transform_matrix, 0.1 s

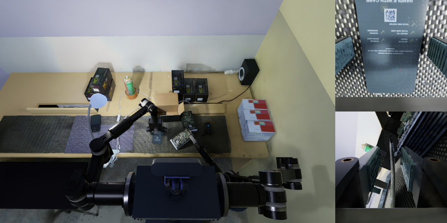R 431 -136 71, 84 54 -2, 21 -36 -91, 26. L 490 125 13, 0 -1 -100, 5 100 -1, 84. Camera -106 18 1300, 53 2 -85, 1 -100 -2
right matrix: 0.493 0.213 0.844 0.431 -0.762 -0.362 0.537 -0.136 0.420 -0.908 -0.016 0.071; gripper: 0.026
left matrix: -0.999 0.051 -0.003 0.490 0.051 0.999 -0.009 0.125 0.003 -0.009 -1.000 0.013; gripper: 0.084

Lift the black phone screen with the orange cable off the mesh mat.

right matrix: 0.495 0.212 0.843 0.434 -0.757 -0.370 0.538 -0.135 0.426 -0.904 -0.023 0.071
left matrix: -0.998 0.060 -0.002 0.490 0.060 0.998 -0.008 0.125 0.002 -0.008 -1.000 0.013
